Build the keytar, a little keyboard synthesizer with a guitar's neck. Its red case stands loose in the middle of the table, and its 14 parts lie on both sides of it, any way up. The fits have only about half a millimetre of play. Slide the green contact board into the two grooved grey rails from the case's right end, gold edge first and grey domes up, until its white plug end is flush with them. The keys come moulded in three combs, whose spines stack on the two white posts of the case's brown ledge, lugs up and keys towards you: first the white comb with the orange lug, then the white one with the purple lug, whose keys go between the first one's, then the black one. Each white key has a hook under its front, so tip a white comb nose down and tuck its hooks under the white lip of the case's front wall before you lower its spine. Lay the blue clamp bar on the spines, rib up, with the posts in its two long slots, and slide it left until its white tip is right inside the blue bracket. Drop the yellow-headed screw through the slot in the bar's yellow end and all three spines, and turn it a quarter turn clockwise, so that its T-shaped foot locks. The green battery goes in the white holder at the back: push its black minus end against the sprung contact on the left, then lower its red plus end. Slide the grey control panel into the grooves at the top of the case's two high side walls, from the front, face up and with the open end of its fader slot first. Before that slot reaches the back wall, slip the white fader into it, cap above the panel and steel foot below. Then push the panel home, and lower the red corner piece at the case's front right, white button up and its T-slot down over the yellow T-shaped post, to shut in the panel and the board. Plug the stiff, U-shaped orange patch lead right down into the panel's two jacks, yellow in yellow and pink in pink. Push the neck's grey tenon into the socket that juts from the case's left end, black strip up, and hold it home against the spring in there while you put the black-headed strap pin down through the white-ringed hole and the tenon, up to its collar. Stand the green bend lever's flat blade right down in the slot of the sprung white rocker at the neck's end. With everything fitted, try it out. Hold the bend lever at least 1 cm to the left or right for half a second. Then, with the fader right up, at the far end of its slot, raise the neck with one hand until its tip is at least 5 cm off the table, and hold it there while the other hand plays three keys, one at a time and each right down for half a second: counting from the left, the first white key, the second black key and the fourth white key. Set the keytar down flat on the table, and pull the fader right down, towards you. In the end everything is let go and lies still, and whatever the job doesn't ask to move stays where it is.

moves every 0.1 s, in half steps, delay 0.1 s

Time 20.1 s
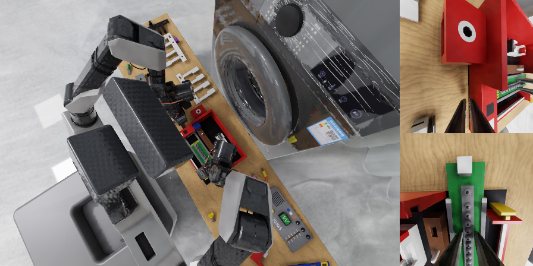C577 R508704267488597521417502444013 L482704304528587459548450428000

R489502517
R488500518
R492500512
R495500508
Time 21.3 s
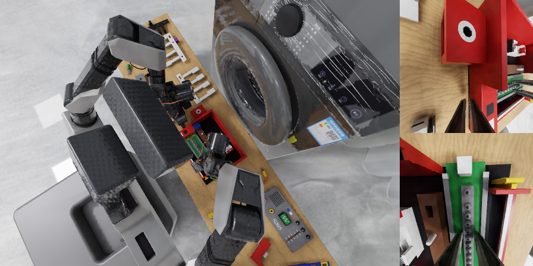C577 R504704273488597522417502445013 L482704304528587459548450428000

R499500502
R498500506
R496500507
R495500508
R495500508
R495500508
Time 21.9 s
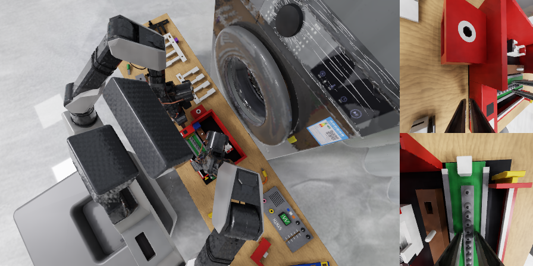C577 R503704275488597522417502445013 L482704304528587459548450428000

R496500509
R496500509
R498500506
hold
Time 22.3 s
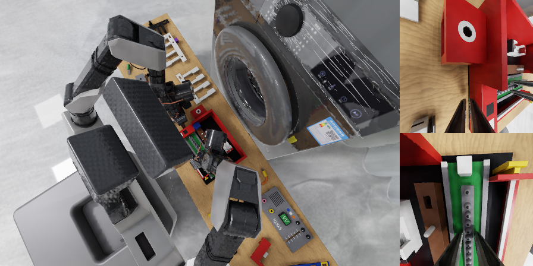C577 R502705276488597522417502445013 L482704304528587459548450428000

hold
hold
R500500500498500499514 L497496505
L493492510
R500496500 L491474511
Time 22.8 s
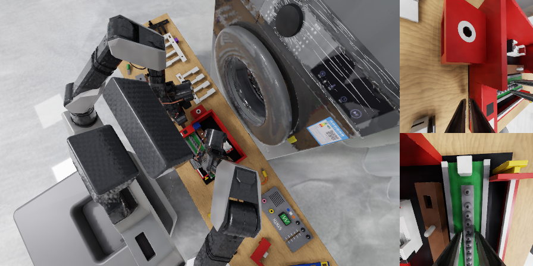C577 R502704276488597521417502445019 L482704304528586458548450428000

R501492496500500500493 L491456511
R503484492500500500493 L491448513
R503480492500500500494 L492454512
R503482495 L493466510
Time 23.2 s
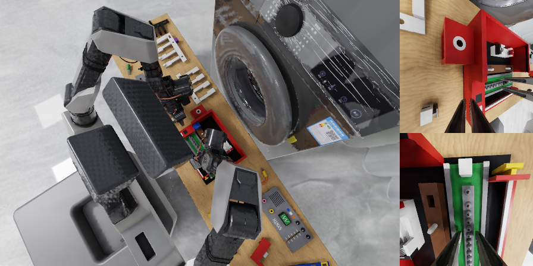C577 R502702276488597522417502445016 L481695306529586458547449428000

R502480494 L495484508
R503478492 L494496506
R504478493 L492502505
R503480495 L492504505
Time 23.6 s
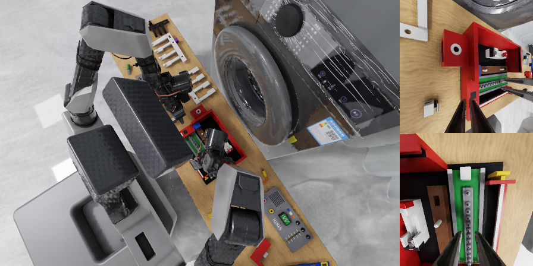C577 R503699275488597522417502445016 L481693306529586458547449428000

R503482495 L492504505
R502482494 L493504503
R503482495 L496502502
R503486495
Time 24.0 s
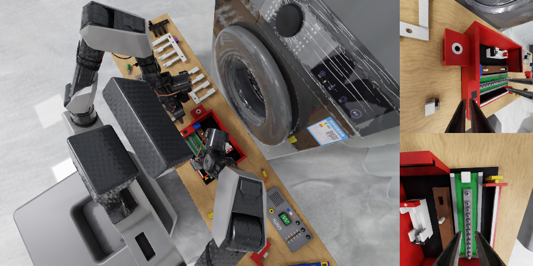C577 R503696274488597522417502445016 L481693306529586458547449428000

R502494497
hold
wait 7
L502490523511500505500
L505480547520498510500
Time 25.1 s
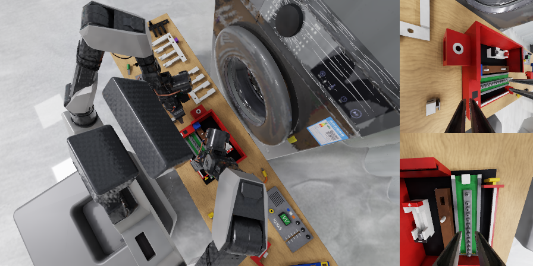C577 R503695274488597522417502445016 L480693307527587459548451427000

L517480566525498509520
L520488572528498509520
L517496573528496511518
L515498572527496513506
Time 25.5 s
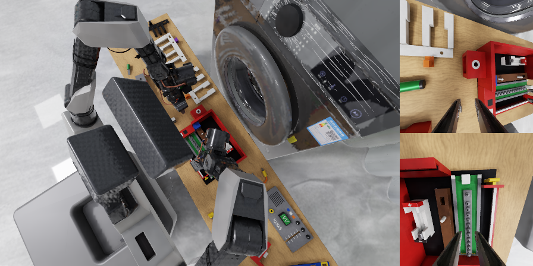C577 R503695274488597522417502445016 L481691320519595477553470420019

L510500543516498508500
L510500535513498506500
L505502539516500508500
L508502543517498506500
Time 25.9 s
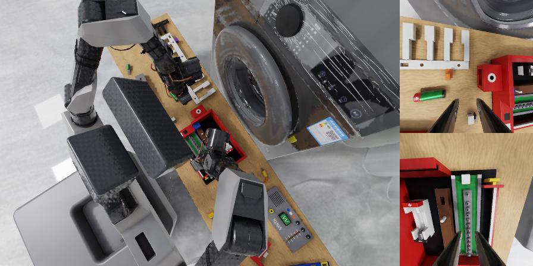C577 R503695274488597522417502445016 L483691330513599490555485418022

L507500526509498504500
L505506518507500504500
L505512518507500504500
L503514517505498503500
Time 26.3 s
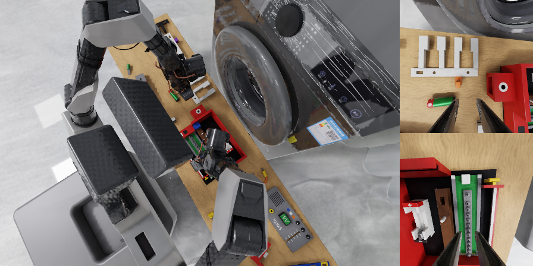C577 R503695274488597522417502445016 L484691336509600499556494417022

L503512514505498503500
L503510514506500502500
L504510512
L504510512503500502500
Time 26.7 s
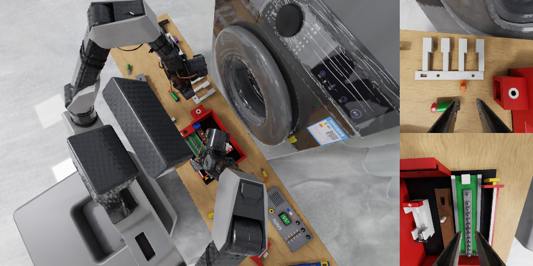C577 R503695274488597522417502445016 L483693338507600502556498417022

L505508510
L504506505
L502502501
hold
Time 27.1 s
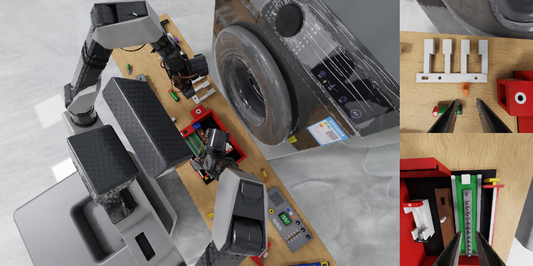C577 R503695274488597522417502445016 L484694340507600503557499418022

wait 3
L498518499
L497532501502502501500
L494538501
L494534501
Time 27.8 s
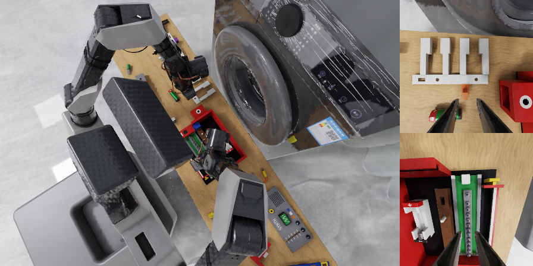C577 R503695274488597522417502445016 L484699340507600504556500417022

L496526502
L497520501
L497516501
L499516502
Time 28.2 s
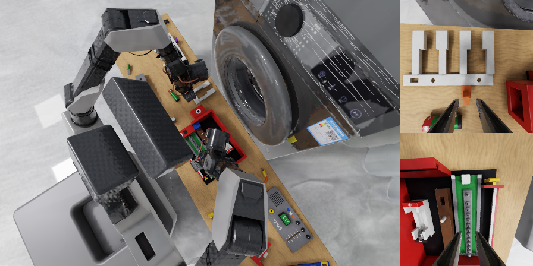C577 R503695274488597522417502445016 L484702340506600504556500417022

L499514502
L500514500
L500512500
L500508500
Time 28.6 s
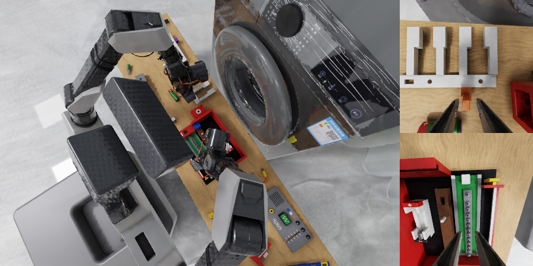C577 R503695274488597522417502445016 L484705340506600504556500417022

L499504502
hold
hold
hold
L500500500500502500477
